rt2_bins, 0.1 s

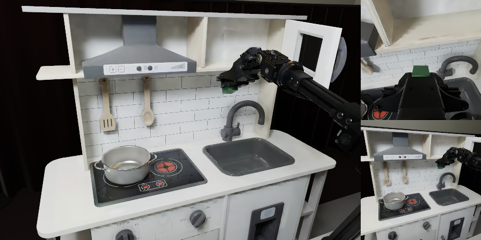R 345 -46 230, 85 -12 -51, -18 -98 -7, 26. Camera -188 335 385, 84 -39 -37, -41 -91 3

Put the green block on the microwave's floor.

0 133 117 142 122 111 126 255
